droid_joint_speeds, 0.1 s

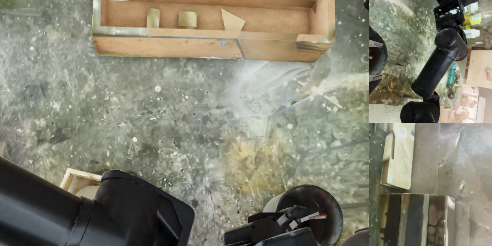R joints 0 -9 0 -117 -9 42 5, 565 -226 113, 95 16 -28, 16 -99 -2, 107. L joints -100 56 -136 -168 74 10 40, 138 -22 199, 24 -84 -49, -95 -30 3, 38. Camera 154 192 842, 20 -7 -98, -1 -100 7

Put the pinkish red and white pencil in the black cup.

[0.00, 0.00, 0.00, 0.00, 0.00, 0.00, 0.00, 0.00, 0.01, -0.02, 0.10, 0.00, 0.14, 0.10, -0.03, 0.63]
